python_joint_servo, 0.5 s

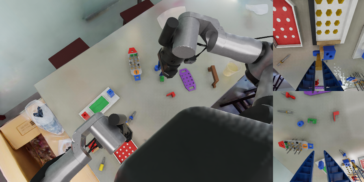R joints -24 -71 15 -116 -69 89 66, 350 -310 191, 15 5 -99, -87 47 -11, 22. L joints -58 27 -70 -104 51 73 -84, 283 -57 75, 6 -25 -97, 100 -1 6, 14. Camera 142 -1 886, 28 -23 -93, -64 -76 0
right.servo_j([-0.420, -1.243, 0.260, -2.025, -1.203, 1.561, 1.147])
right.gripper.move(0.022)
left.servo_j([-1.005, 0.472, -1.230, -1.810, 0.894, 1.269, -1.472])
left.gripper.move(0.014)

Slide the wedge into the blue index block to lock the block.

left.servo_j([-0.989, 0.464, -1.241, -1.781, 0.881, 1.243, -1.455])
left.gripper.move(0.000)
